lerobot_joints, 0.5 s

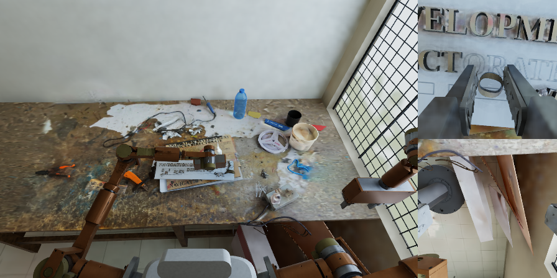R joints 65 5 -9 -115 136 124 64, 196 -532 333, -1 2 -100, -1 -100 -2, 84. L joints -14 92 3 -72 -91 78 -93, 514 -27 50, 24 0 -97, 7 -100 1, 17. Camera -85 -40 1053, 63 1 -78, 0 -100 -2
{"right_j1.pos": 64.7, "right_j2.pos": 4.8, "right_j3.pos": -9.3, "right_j4.pos": -114.6, "right_j5.pos": 135.8, "right_j6.pos": 124.2, "right_j7.pos": 63.7, "right_grip.pos": 100, "left_j1.pos": -14.2, "left_j2.pos": 91.7, "left_j3.pos": 2.6, "left_j4.pos": -72.4, "left_j5.pos": -91.3, "left_j6.pos": 78.5, "left_j7.pos": -93.2, "left_grip.pos": 20}

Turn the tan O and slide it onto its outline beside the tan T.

{"right_j1.pos": 64.7, "right_j2.pos": 4.8, "right_j3.pos": -9.3, "right_j4.pos": -114.6, "right_j5.pos": 135.8, "right_j6.pos": 124.2, "right_j7.pos": 63.7, "right_grip.pos": 100, "left_j1.pos": -12.4, "left_j2.pos": 87.5, "left_j3.pos": 1.1, "left_j4.pos": -76.4, "left_j5.pos": -89.8, "left_j6.pos": 74.4, "left_j7.pos": -74.2, "left_grip.pos": 19}
